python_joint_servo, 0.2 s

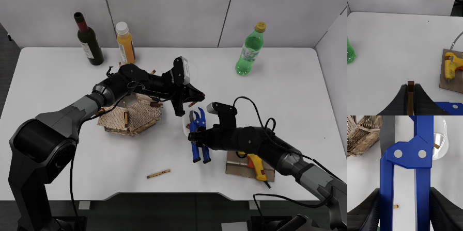R joints 32 84 -43 34 28 6, 257 -84 139, 31 50 -81, 7 -86 -51, 47. L joints -29 116 -87 -70 47 97, 365 -80 192, 7 -86 -51, -100 -9 1, 6. Camera -5 -8 859, 42 0 -91, 1 -100 0
right.servo_j([0.550, 1.464, -0.757, 0.594, 0.496, 0.098])
right.gripper.move(0.047)
left.servo_j([-0.511, 2.017, -1.514, -1.228, 0.825, 1.701])
left.gripper.move(0.006)

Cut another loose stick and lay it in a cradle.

right.gripper.move(0.046)
left.servo_j([-0.527, 2.020, -1.498, -1.236, 0.802, 1.701])
left.gripper.move(0.000)
